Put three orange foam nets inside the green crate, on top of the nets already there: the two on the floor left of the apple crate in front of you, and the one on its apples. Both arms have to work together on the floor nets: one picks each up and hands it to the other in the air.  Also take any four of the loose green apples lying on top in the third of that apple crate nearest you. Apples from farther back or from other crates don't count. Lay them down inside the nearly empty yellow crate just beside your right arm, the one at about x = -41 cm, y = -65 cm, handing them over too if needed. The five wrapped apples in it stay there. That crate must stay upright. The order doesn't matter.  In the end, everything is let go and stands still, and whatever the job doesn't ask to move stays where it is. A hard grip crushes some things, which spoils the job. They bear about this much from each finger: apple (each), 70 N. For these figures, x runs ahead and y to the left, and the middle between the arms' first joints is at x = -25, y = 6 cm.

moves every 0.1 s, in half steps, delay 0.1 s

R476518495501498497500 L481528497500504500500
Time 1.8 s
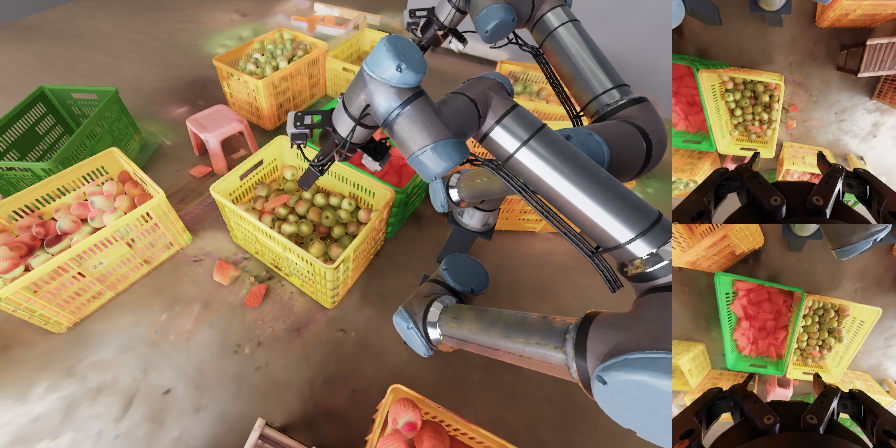C553 R551618485457588523452500412088 L487617369456587522453499412087

R450536488501496497500 L465556493500508500500
R414562481501492493500 L437600489500516500500
R385584473503488490500 L416634485500522500500
R362600468504484488494 L397660481500530500500
R346612461505480485494 L388678479500536500500
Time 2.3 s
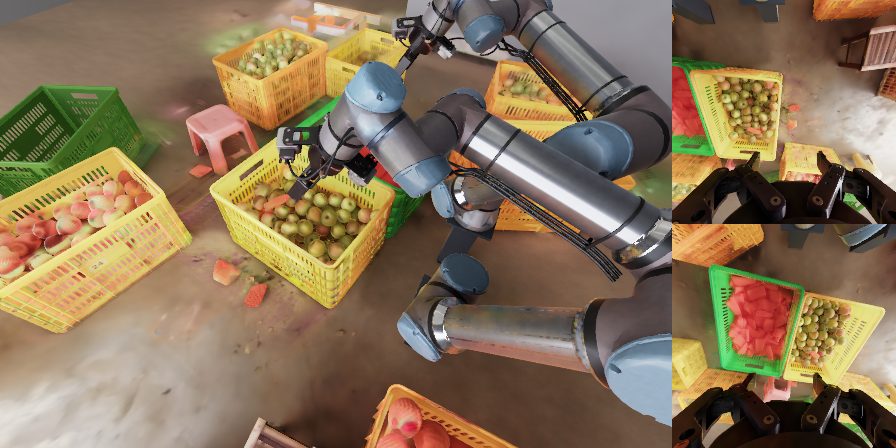C553 R543624483459588522455501411088 L481627369458587525448499414087

R336618459506478483491 L382688477500540500500
R331622457505476481490 L380692476500544500500
R328626456506474478491 L379696474500548500500
R328626456506472478495 L379696474502552499500
R327624456507470475493 L379698474503554501500
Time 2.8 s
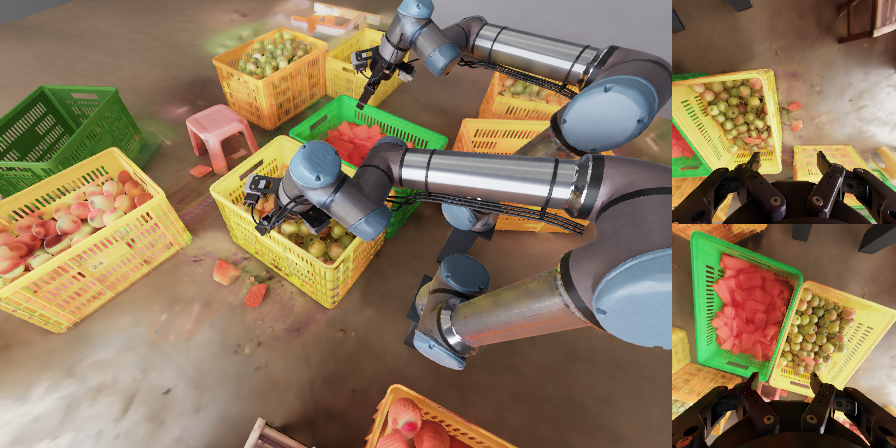C553 R519642478465592520466507406079 L463655366464587533431499427087

R327624456507468475495 L379698474503556501500
R327624456507468475495 L379698474503558501500
R327624456507468475495 L377696475503558501500
R329628457509468475493 L377696475500560500500
R330630459508466473495 L378698476500560500500
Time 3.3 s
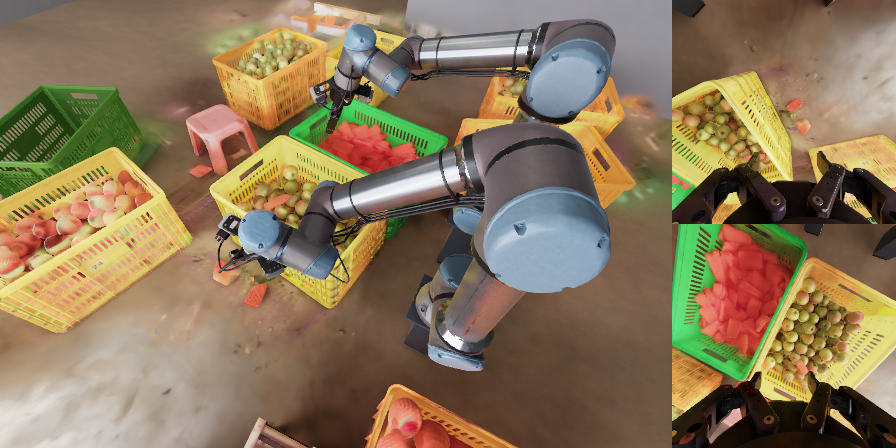C553 R493660472474595518483514402073 L445684363476587543413500451087

R335638461508466473493 L381700477500560500500
R340644462508466473494 L384702480503560501500
R347652465508466473494 L394708485503560501500
R355658467507466475495 L402712488502558499500
R362666470507468475494 L418718495502558499500
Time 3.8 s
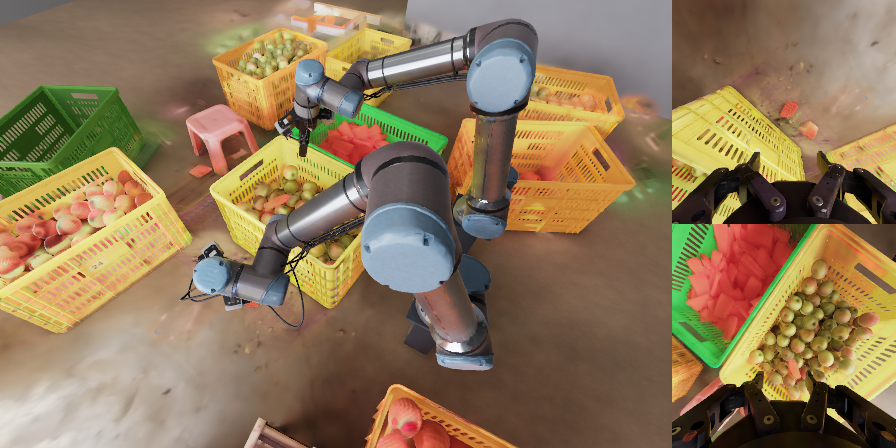C553 R468681466484597518503519402067 L427714360490587548402500480087

R370672473507470475495 L429722501502556499500
R380678476506472478494 L445726509502554499500
R388684479506474478495 L457730517502550499500
R400682483505476481494 L475724523500544500500
R410678485504478483495 L486718529500538500500
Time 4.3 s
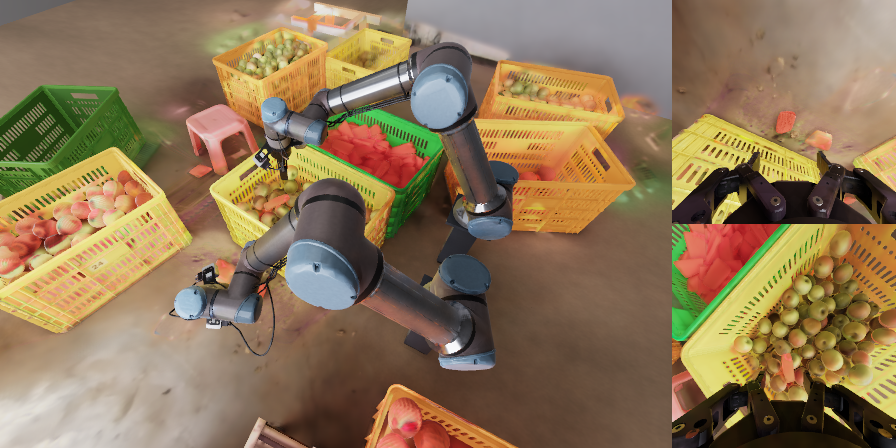C553 R449707462493598520520521404061 L416747360505587550400500509087

R424658488504482488495 L498692531500530500500
R437638489503486490500 L504666531500524500500
R456598492502492495500 L505618522500516500500
R472564496503494497500 L504576516500510500500
R484536498 L501542508500506500500
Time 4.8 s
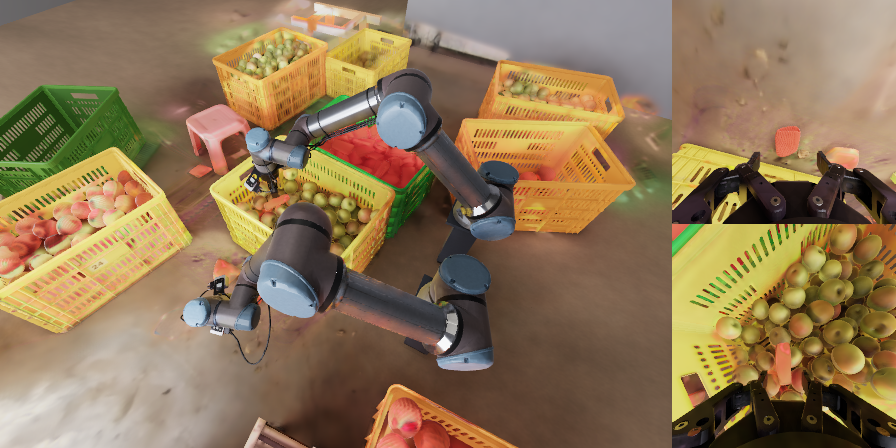C553 R438729461498598521530521407056 L415774365512587548403500524087

R491518499 L502522504
R496508500 L501510502
R497504499 L500504500
hold
hold
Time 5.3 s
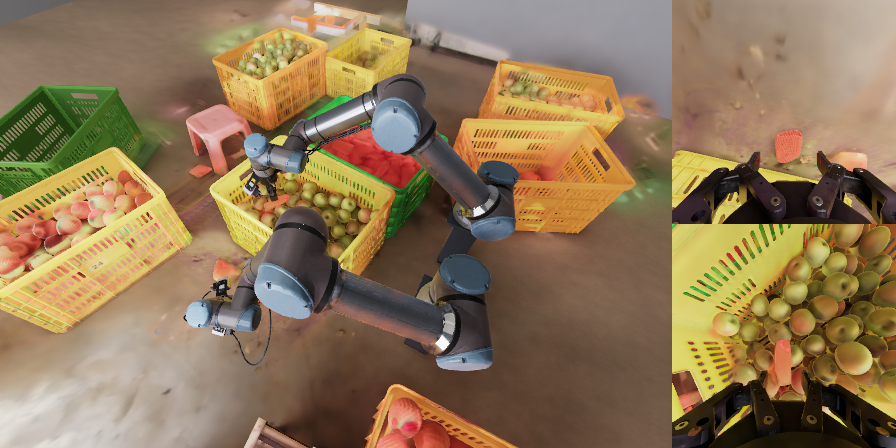C553 R437732460498598522531521407056 L416778365513587548403500526087

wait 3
R490524502 L502522514
R478548505 L504546531
R471568508497500499500 L505566543500502500500
R469580508 L507582549
R474580511 L507582549
R481576512 L508578546
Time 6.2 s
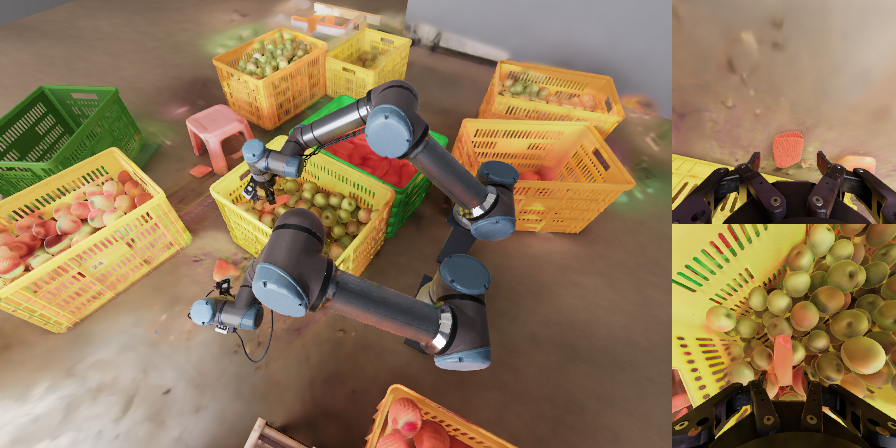C553 R434739461498598521531521407056 L416785370514587548404500527087

R488568513 L508570542
R493560514 L508564536
R496544510500502500460 L509546527501500502460
R499530509500502500460 L505532517501500502460
R500518506500502500460 L505520511500500500460
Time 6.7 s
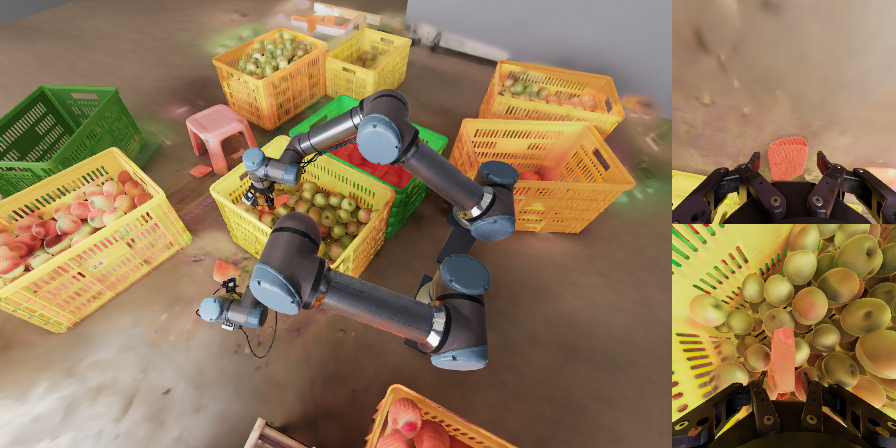C553 R432749462499598521531520407056 L417794375514587548404500527087

R500510504 L502512506
R500506504500500500460 L502508504500500500470
R500504504500500500468 L501506502500500500484
R501482502500500500471 L501484502500500500486
R501462502500500500471 L500462500500500500486
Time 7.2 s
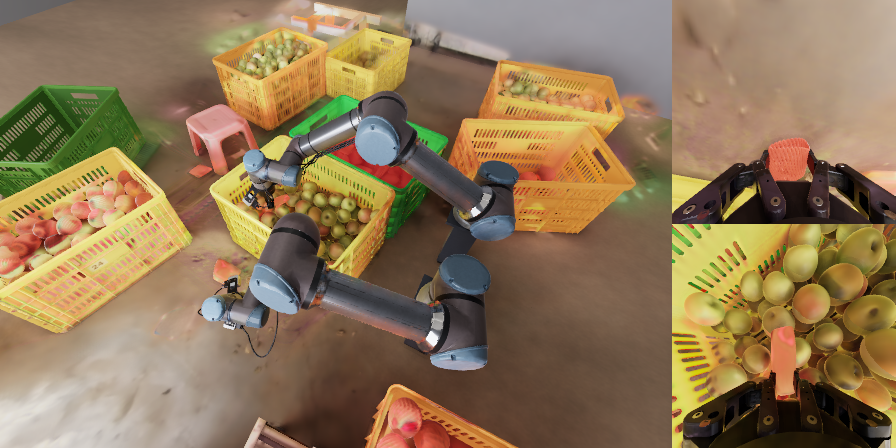C553 R432751463499598521531520407029 L418796376513587548404500527061

R507424501500502500471 L500426496500500500481
R512390502498504501490 L496390491500500500481
R530354501494510500490 L493356477500500500466
R546330501490516502490 L490330465500500500466
R562314503486526502490 L488310455500500500460
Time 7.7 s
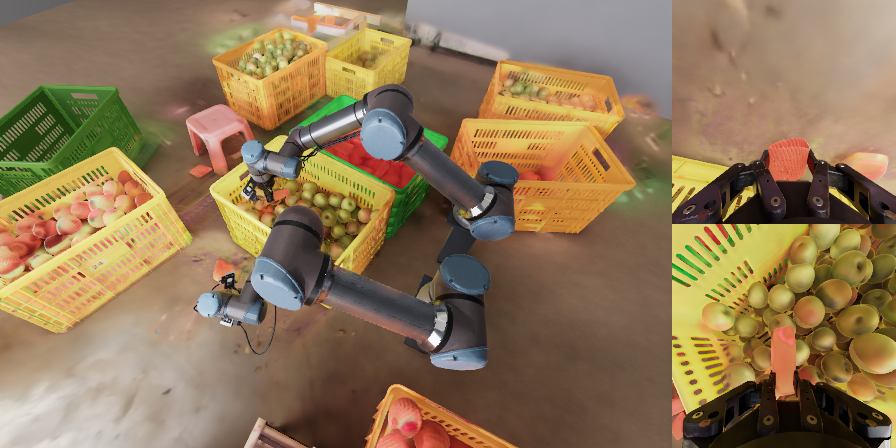C553 R433739463499598520529520406029 L417785376514587548404500527061

R572304507482532503490 L488300449500500500460
R587308523477538503490 L488310451500500500460
R598312540476542504490 L489322453
R611334565476542504490 L492370464
R620352587476542504490 L496412476
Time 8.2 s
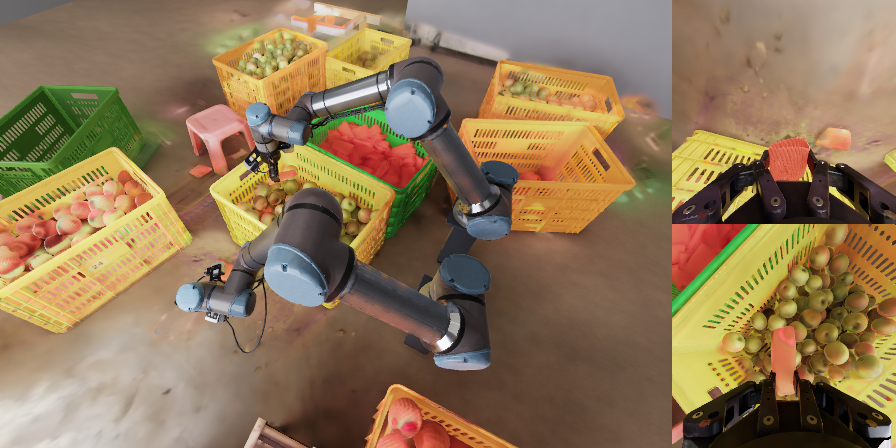C553 R444712466500599511513511401029 L415758369514587548404500527061

R617384597479536502490 L498450484
R613410603484530502490 L500474489
R584440578489520500490 L500486494
R555462551494512500490 L500490496
R533478528496506500490 L500494496
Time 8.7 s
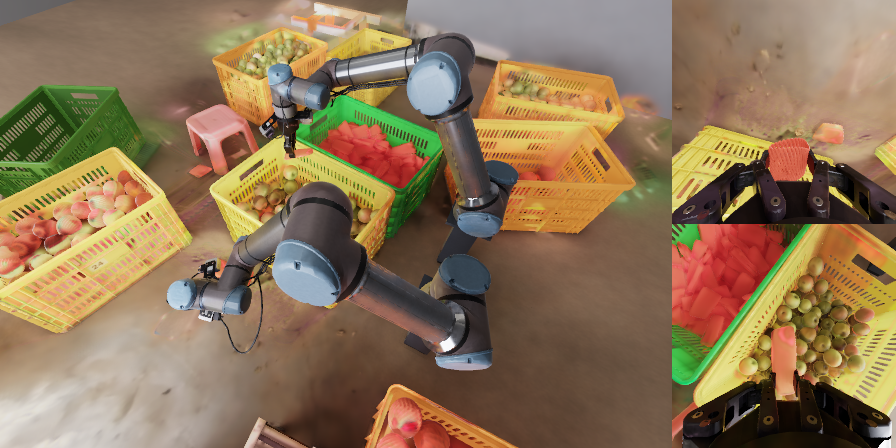C553 R460695480500600501495501400029 L415750367514587548404500527061

R517488510 L499496498
R510492503
R504494500
R504496498
hold
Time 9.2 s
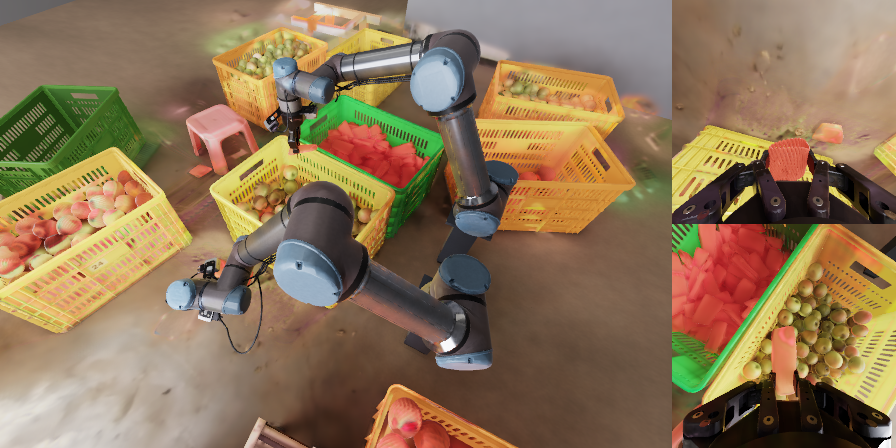C553 R463693483501600499493499400029 L415749366514587548404500527061

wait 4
R518498527501502502490 L503480501502498499490
R537498554 L506460500501496497490
R565496596502508504490 L508432499502492495490
R589494628502512506490 L510406498503488492490
R608492653502518506490 L514386498504484490490
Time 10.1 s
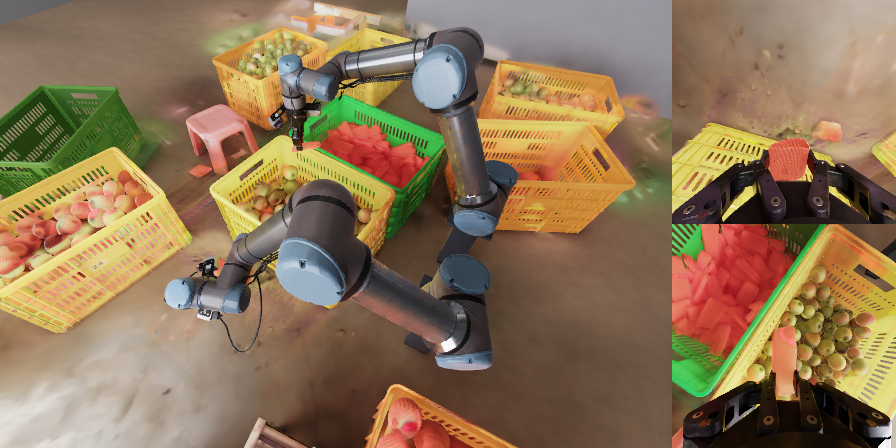C553 R467693488500600499492499400029 L415745367514586549403501526061

R621492669503522507490 L517374500506480489490
R629490678504524509490 L521366504507476486490
R633490683504526509490 L525362509507474484490
R634492685504528509490 L532362519508470482490
R635494687504530509490 L537362526509468479490
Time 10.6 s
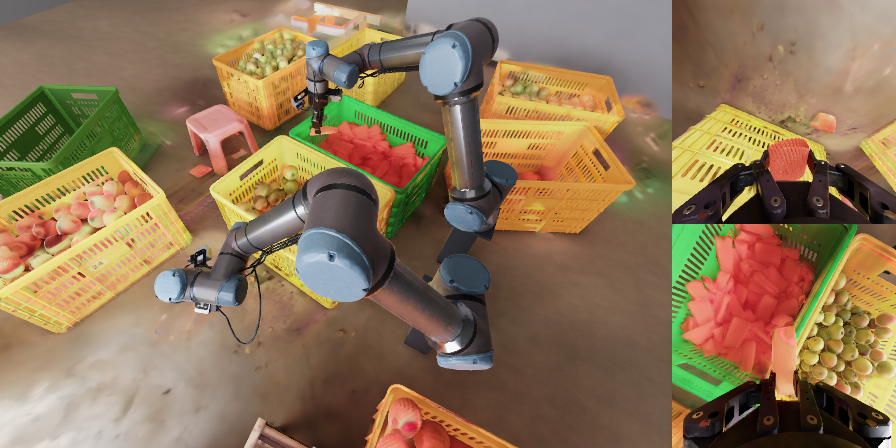C553 R485692513496600501481500402029 L417727367514584552401506515061

R636506684505532511490 L544366538510464477490
R636518684505532511490 L549372547512460476490
R633546677503534514490 L559382560511458474490
R630570670503536514490 L565390569512454471490
R620610650503536514490 L569402580512454471490
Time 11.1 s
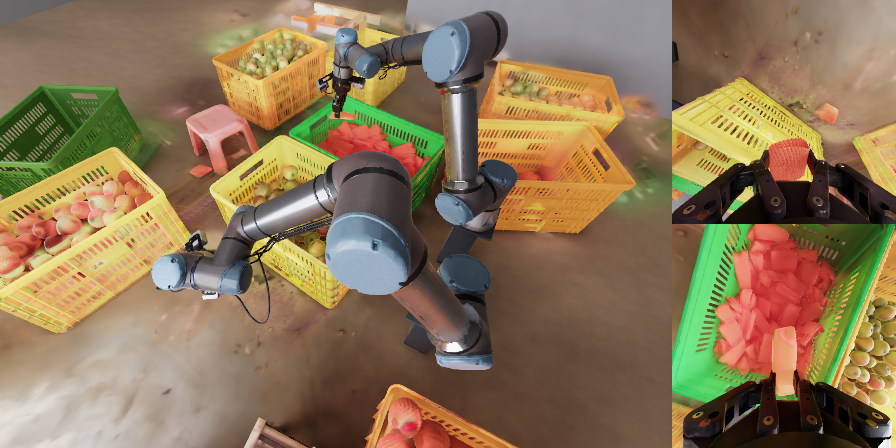C553 R506694544490599505463501407028 L425706374512579560402519494061

R610642632503534512490 L575414588512454471490
R592664603504530509490 L578428596512454471490
R575678577504526509490 L582438600512454471490
R555668551502520506490 L584452606513456473490
R539656532502514506490 L586460610511458474490
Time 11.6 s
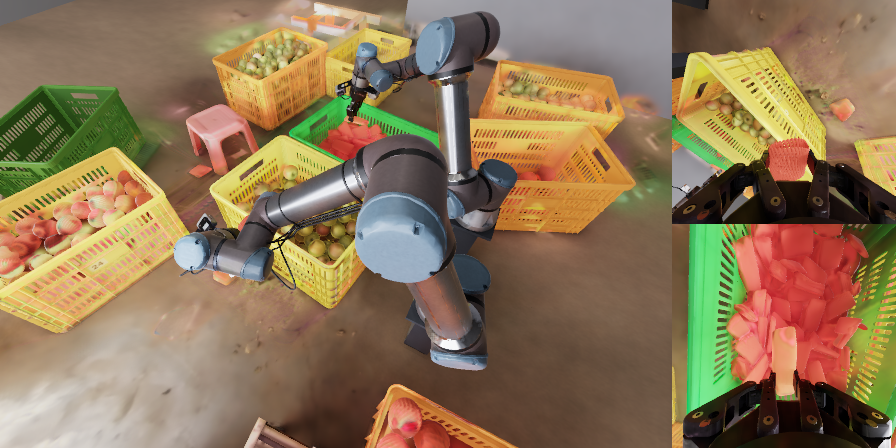C553 R520713560485599509450500413028 L434695386509574566409533475061

R525638518499510503490 L587472612511460474490
R517626510 L587480613512462476490
R510608504 L588484615510462477490
R507596501 L588488615510464477490
R504570500 L588490615510464477490
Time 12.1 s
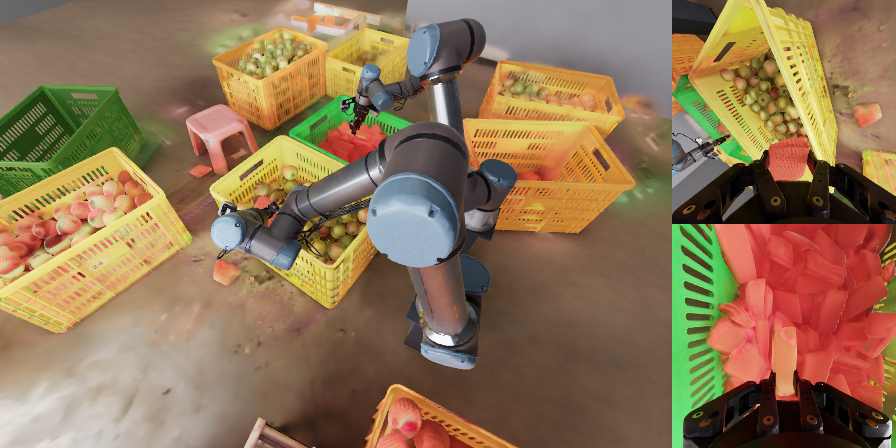C553 R524733563484598510446500416028 L447691403503570572421546459061

R502548499 L587492613511464478490
R502528499500500500517 L587492613511466478490
R502514499500500500517 L587492613509466479490
R502478499500500500517 L587492613509468479490
R502444499500500500517 L587492613510468481490
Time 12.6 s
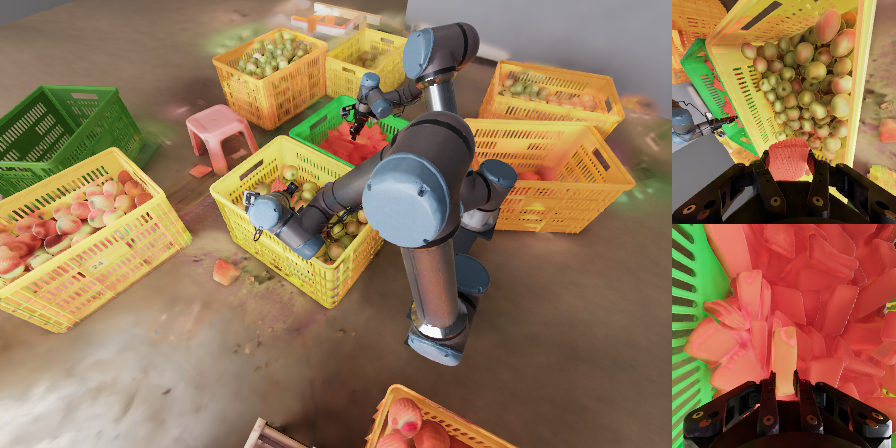C553 R524740563484598510445499416028 L460690421497566575436556448061

R499394487498500501518 L587492613510470481490
R496352476496500502500 L587492613508470482490
R492328443489498505500 L587492613508472484490
R488314412480496508500 L587492613508472484490
R478314382470494510500 L584492610507476484490
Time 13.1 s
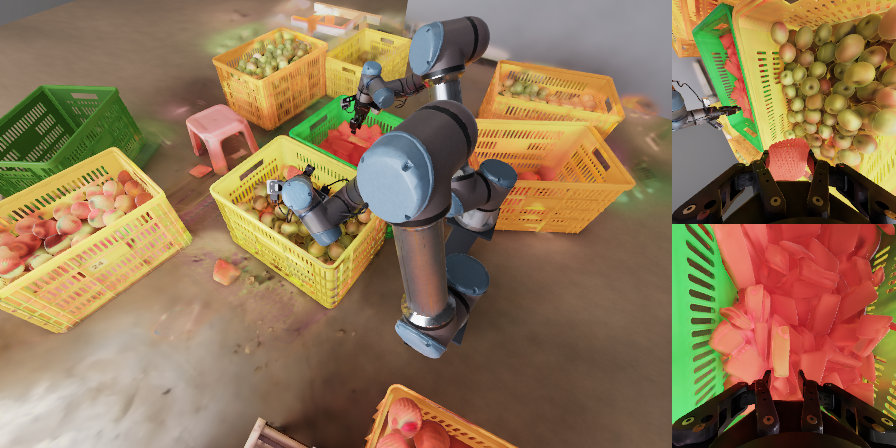C553 R524726560484598507446497416046 L472689438491563577451564441060

R471318361462492513500 L583494609507478486490
R460328344454490514500 L575496599505482487490
R451334332450490516500 L569496590504484490490
R438348322447490517505 L560498577503486492490
R429360315443490519505 L553498567501488493490
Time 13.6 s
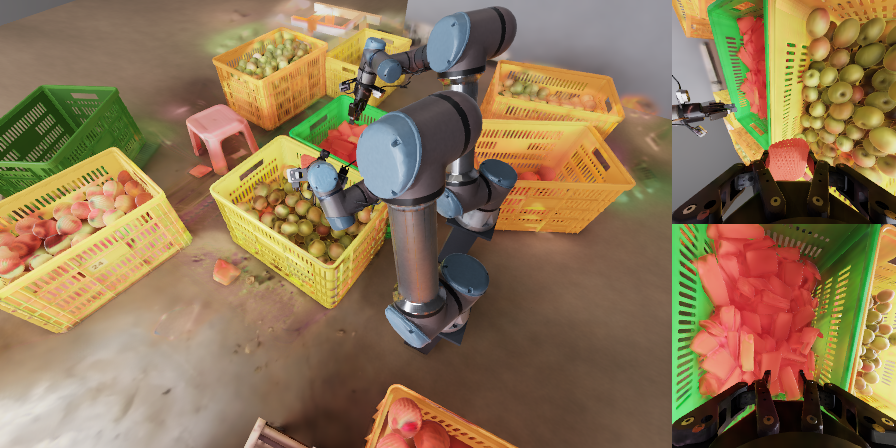C553 R519701540477596486450476417046 L484688454487562578462569439060

R418378309443490519506 L538500545502492495490
R408392306443490519506 L525500529
R402404302447490517505 L515500515
R398414302449490519500 L507502508
R398420308455490516500 L505502502
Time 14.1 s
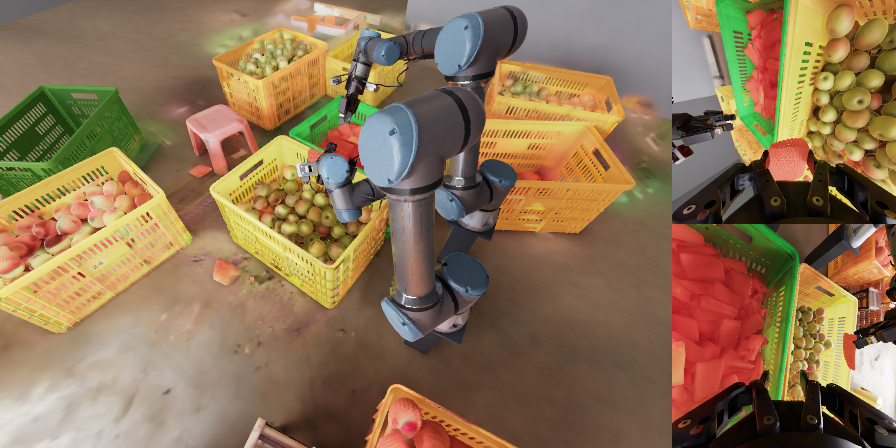C553 R506685511470585457457448426052 L489688461485561578466571438060

R400426314460492514500
R411436335468494511500
R422442357475496508500
R446456399483496505500
R466468434491498504500
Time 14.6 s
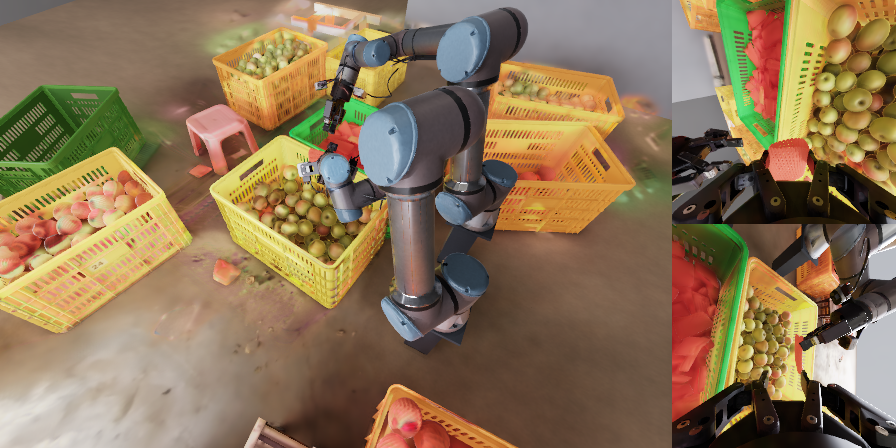C553 R492676485466573440464432436053 L490688461485561578466571438060

R482478462
R492484480
R497488488
R500490494
R500492496
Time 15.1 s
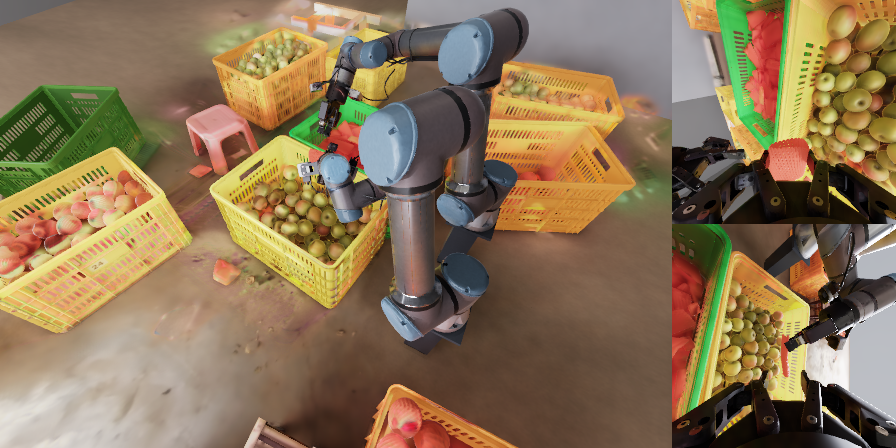C553 R489674479466571438465429438053 L490688461485561578466571438060

R501494497
R502496499
hold
hold
hold
